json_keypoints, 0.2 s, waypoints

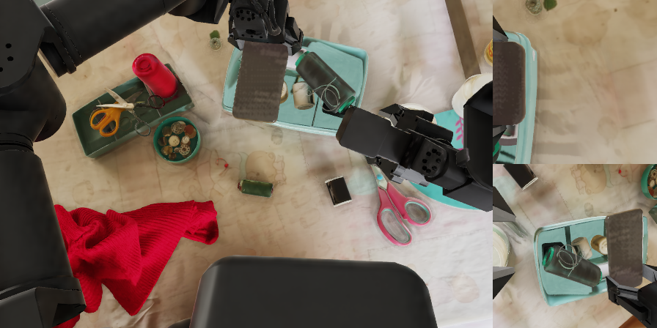R 308 -92 144, 40 32 -86, 89 -35 29, 47. L 472 96 68, -1 0 -100, -9 -100 0, 79. Camera 138 -2 864, 15 14 -98, 8 -99 -13
{"right": {"points": [260.2, -130.5, 246.6, 278.6, -80.1, 134.2, 338.0, -103.2, 153.3]}, "left": {"points": [472.5, 96.3, 187.9, 467.4, 46.6, 68.1, 475.9, 145.3, 67.7]}}

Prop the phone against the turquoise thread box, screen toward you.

{"right": {"points": [259.1, -122.1, 255.9, 276.0, -73.0, 142.8, 336.5, -86.8, 165.1]}, "left": {"points": [472.6, 96.8, 209.1, 469.7, 66.9, 89.3, 474.7, 124.9, 88.9]}}
